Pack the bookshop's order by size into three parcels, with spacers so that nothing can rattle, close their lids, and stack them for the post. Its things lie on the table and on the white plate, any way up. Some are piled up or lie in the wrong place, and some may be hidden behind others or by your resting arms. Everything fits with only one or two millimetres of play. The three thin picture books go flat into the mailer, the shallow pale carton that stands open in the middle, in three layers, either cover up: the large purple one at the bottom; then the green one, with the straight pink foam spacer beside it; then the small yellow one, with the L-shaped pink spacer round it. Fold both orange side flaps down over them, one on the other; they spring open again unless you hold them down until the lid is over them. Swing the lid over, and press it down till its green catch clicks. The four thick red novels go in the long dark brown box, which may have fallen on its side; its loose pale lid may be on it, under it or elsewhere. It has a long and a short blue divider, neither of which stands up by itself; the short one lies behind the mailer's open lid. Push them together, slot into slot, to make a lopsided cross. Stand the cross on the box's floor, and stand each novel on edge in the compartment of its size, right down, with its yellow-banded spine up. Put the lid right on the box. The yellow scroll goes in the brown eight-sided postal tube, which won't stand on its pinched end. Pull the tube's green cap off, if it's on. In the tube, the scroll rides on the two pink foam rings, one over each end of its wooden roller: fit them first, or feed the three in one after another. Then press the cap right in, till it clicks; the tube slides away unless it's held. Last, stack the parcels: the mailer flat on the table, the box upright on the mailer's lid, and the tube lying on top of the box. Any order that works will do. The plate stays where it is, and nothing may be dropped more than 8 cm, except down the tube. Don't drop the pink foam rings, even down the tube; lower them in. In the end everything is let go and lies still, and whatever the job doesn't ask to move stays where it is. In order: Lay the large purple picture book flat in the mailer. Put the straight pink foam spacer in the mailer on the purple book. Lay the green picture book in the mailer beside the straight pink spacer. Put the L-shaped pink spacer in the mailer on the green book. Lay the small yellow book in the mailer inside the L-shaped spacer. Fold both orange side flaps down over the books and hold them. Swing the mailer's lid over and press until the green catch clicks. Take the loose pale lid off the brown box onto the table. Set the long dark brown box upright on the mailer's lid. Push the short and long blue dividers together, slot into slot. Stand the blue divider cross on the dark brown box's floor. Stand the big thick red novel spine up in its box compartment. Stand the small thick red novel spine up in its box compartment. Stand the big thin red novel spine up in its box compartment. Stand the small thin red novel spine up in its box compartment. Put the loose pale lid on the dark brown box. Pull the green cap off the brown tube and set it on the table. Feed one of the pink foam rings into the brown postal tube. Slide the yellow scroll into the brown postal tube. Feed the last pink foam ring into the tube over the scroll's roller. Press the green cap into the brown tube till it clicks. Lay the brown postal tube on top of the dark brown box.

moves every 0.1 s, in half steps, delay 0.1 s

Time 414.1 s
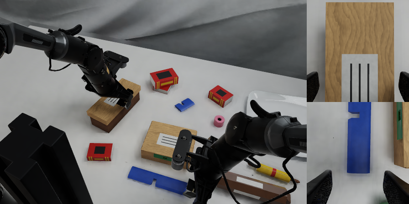C545 R522641324467594511530500595059 L471641390518594529585500447092

hold
hold
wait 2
L500500500500500500495
L500500500500500500495
